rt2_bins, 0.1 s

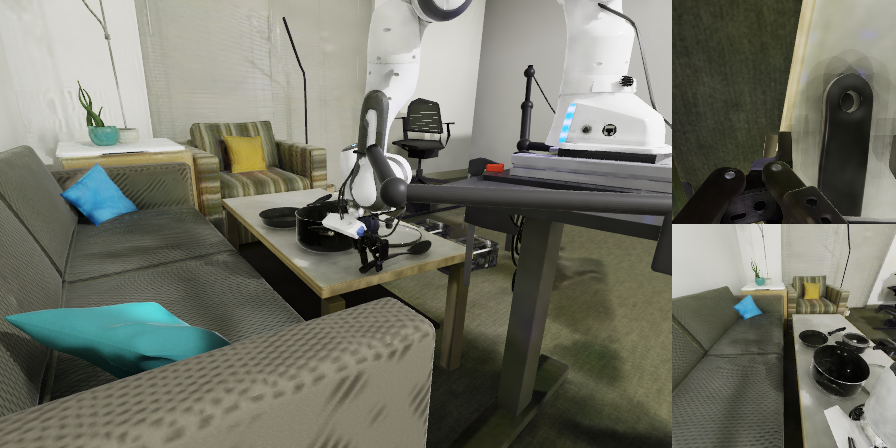R 401 214 17, -2 -19 -98, 100 -7 -1, 59. Camera -296 935 449, 73 -62 -30, -64 -76 0

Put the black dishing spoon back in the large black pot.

0 128 128 128 128 128 128 97
